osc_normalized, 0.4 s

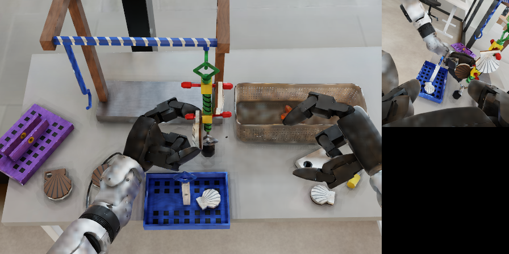R 315 -115 182, -8 95 -31, 90 20 38, 61, tips -25 62 126, -23 132 118, -53 60 56. L 375 30 118, -3 -95 31, 99 1 13, 56, tips 5 49 129, 6 115 134, 42 40 58. Camera -3 -1 702, 55 5 -83, 6 -100 -2

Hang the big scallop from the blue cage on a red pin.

[0.000, 0.000, 0.000, 0.000, 0.000, 0.000, 0.10, 0.012, 0.055, -0.003, 0.010, -0.035, -0.003, 0.000, 0.000, 0.000, -0.003, 0.001, -0.005, -0.003, -0.001, -0.001, -0.59, 0.007, -0.036, 0.000, 0.008, 0.033, 0.001, 0.000, 0.000, 0.000]
